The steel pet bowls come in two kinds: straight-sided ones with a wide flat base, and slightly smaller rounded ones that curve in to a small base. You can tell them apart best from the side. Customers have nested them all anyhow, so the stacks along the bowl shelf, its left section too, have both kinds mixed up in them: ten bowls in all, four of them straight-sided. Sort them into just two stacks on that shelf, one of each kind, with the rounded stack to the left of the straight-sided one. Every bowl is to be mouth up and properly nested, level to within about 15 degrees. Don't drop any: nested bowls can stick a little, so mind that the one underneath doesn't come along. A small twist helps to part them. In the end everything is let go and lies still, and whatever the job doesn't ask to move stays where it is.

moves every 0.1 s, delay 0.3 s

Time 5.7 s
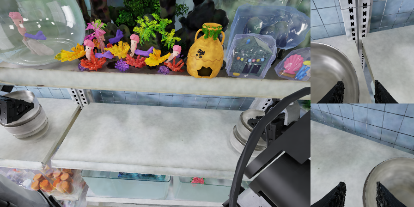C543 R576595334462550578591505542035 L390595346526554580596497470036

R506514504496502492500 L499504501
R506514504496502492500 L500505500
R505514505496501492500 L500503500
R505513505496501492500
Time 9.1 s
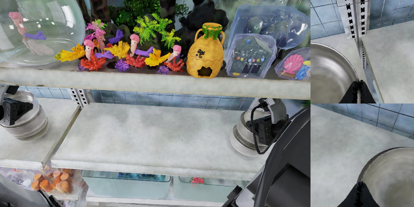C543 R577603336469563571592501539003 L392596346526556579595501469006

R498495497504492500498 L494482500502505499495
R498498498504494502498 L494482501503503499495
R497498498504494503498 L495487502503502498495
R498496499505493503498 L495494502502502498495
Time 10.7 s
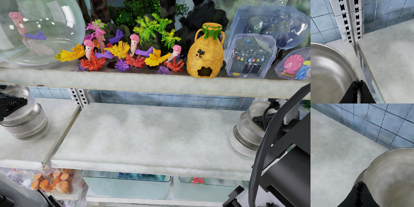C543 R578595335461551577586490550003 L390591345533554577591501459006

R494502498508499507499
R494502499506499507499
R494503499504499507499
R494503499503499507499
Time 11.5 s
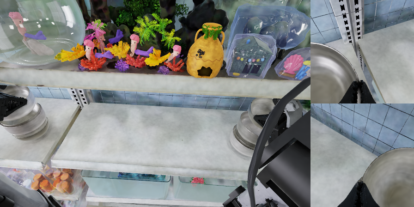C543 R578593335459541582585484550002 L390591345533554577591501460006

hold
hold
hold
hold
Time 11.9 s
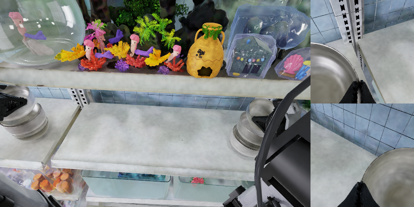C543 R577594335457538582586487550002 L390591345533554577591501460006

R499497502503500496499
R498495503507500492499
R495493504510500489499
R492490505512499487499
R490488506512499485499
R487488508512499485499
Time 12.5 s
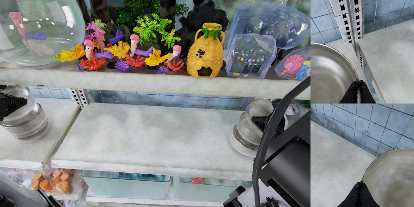C543 R577594335457537583586487550002 L390591345533554577591501460006

R477489508510498485499
R471489508510498486499
R467492508507499488499
R467496508504501490499
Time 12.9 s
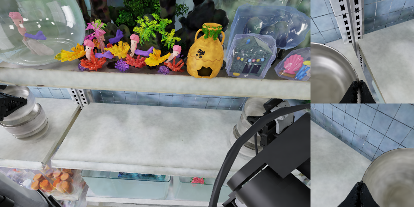C543 R571593335461533586583471548002 L390591345533554577591501460006

R479497509501504492499
R481498511500506494499
R481499512500508494499
R479501513501508495499
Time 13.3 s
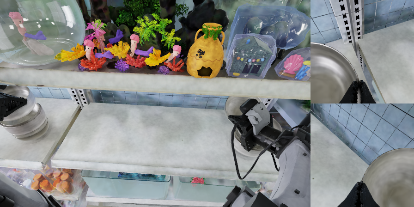C543 R555592334456530584575461553002 L390591345533554577591501460006

R480497513502509496499
R482493516503510497499
R481492518504511497499
R480489518505511499499
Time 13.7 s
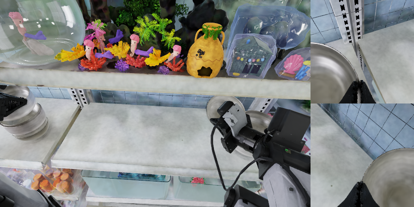C543 R541596333451535580570462560002 L390591345533554577591501460006

R480485519507512500499
R480480521509513502499
R490477523511514503499
R489477524510515505499
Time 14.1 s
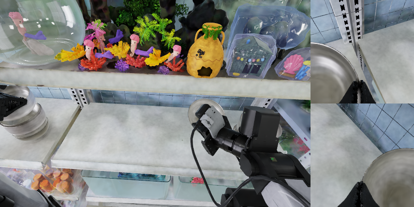C543 R528600331446543572565467568002 L390591345533554577591501460006

R483476523509514507499
R471476520508511508499
R478472520510511508499
R479470522510513510499
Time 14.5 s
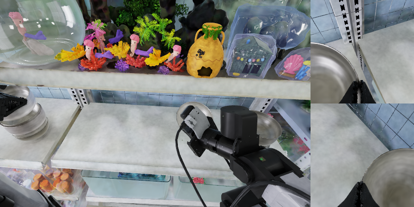C543 R518603331445547569563469571002 L390591345533554577591501460006

R474467522510513511499
R464466521509511512499
R470463522511511513499
R469458524511513514499
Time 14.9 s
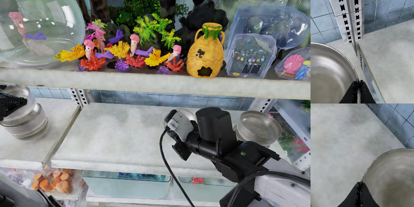C543 R508609329445554563561474575002 L390591345533554577591501460006

R464456524511513516499
R455460521509512516499
R464460522510512516499
R464462522509513516499
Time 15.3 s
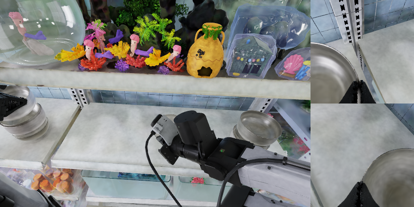C543 R501614327446560559559478577002 L390591345533554577591501460006

R460464522508514516499
R451468520506513515499
R461466520508512515499
R461468520507513516499
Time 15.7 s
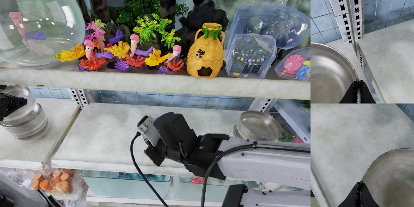C543 R489616326446563556560482578002 L390591345533554577591501460006

R458472520506514516499
R450478518505513515499
R448481517504513514499
R449481517504514514499
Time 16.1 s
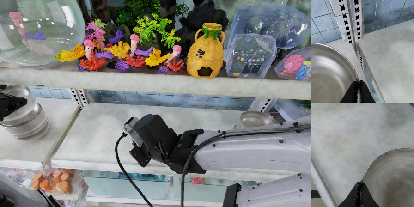C543 R481619325447566553561486578002 L390591345533554577591501460006

R457477518505513515499
R462479518505513515499
R467480518505513514499
R468483516505512512499
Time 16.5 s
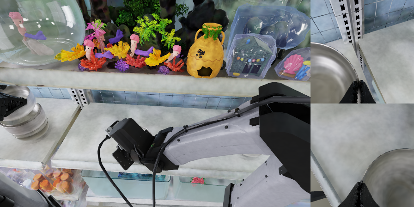C543 R468624324449570549563491577002 L390591345533554577591501460006

R472487513505511511499
R478491512504510510499
R481494511504509509499
R485495509503508508499
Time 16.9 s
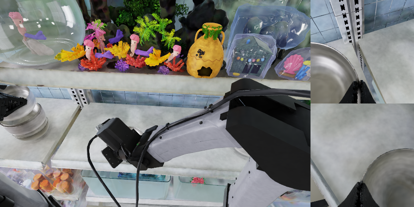C543 R459625325448569550567496574002 L390591345533554577591501460006

R488498507503507506499
R492501505503507505499
R493504504503506504499
R494507503502506504499
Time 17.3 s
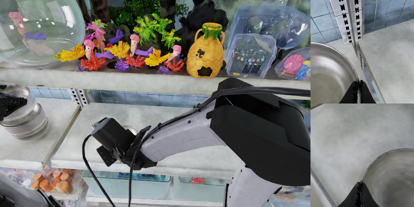C543 R456625327448567552569498572002 L390591345533554577591501460006

R496507503502506503499
R497507502501505502499
R498507501501505502499
R499507500500505501499
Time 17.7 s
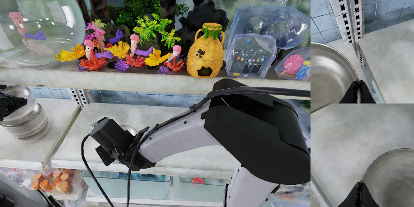C543 R454625328447565554570498571002 L390591345533554577591501460006

R499507500500505501499
R499507500500505501499
R500507500500504501499
R501506500499503501499
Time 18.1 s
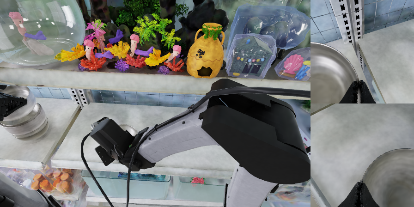C543 R454625328447564555571498571002 L390591345533554577591501460006

R501506500498503501499
R501506500498503501499
R501506499498503500499
R502506499
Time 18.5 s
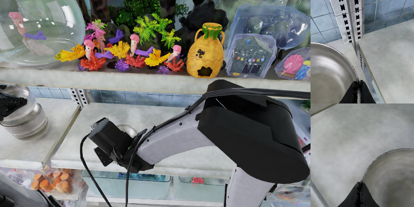C543 R453625328447563557571497570002 L390591345533554577591501460006

R502506499
R502506498
R502506498
R502503498498502500533 L502497500504502501495
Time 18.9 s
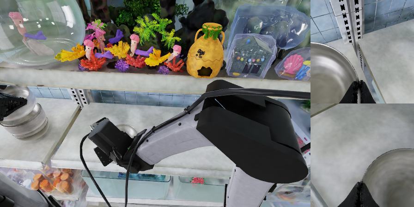C543 R453625328447563557572497569002 L390591345533554577591501460006

R502500498498502500533 L504495499509504503495
R501496499500501500521 L507494497512505504495
R498487503503500502500 L511493496515506504495
R498474502504500503500 L514490496517507506495
R500464501505500503500 L515483496520508508495
R506452501506500505500 L517480496522508510495
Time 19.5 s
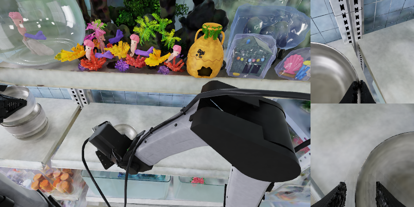C543 R455630327450568554573500568034 L390592344534552578591502459006

R509439502508500508500 L519481495522508510495
R518436505509500510500 L521483495521508510495
R530445505509500508500 L521483495521508510495
R535457506508500505500 L520484496520508510495
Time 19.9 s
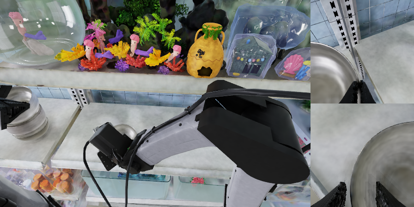C543 R457628325452570553573499568034 L394592342536545582589508456006

R539462509508500504500 L524485495518507509495
R540464510509500505500 L529486494517507509495
R543465509510500505500 L534487493516507508495
R531468508510499504500 L527487496514507507495
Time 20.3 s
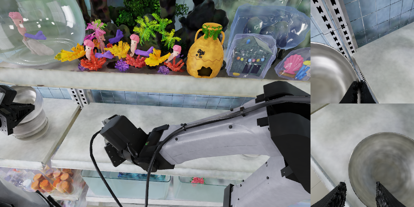C543 R464618323448567553573502568034 L398592340538537585587517453006

R530470508510499504500 L531489496511506506495
R534472508509499504500 L538492497508507504495
R543474508509500504500 L548495495506507503495
R532473508510499504500 L536493497506506503495
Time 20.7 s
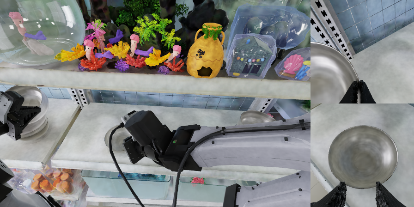C543 R478613324447565555574503567034 L406591337539531587584527453006

R531475506510499503500 L534496497503504503495
R534478505509498502500 L535500498501503503495
R544479506509500502500 L544503497499504503495
R532478505510499502500 L532501498500502503495
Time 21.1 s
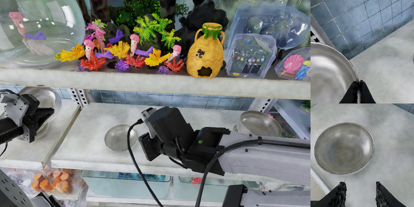C543 R489611325447563557576505565034 L417591336543529585581529449006

R531481503509498500500 L528502499499501503495
R534485503509498499500 L530504500499500502495
R544485505509500499500 L539506499498501503495
R532484502509498500500 L528503500
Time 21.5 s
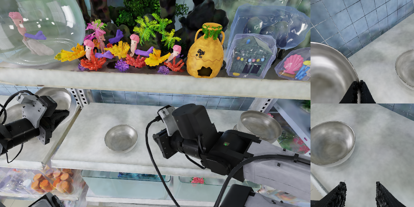C543 R501608326447561559578506563034 L430592334548531582578528444006

R530485500509497499500 L524501502500498503495
R532487499509497498500 L525503503500498502495
R541485501510499498500 L534504501499499502495
R529485499510497498500 L524501502501498502495
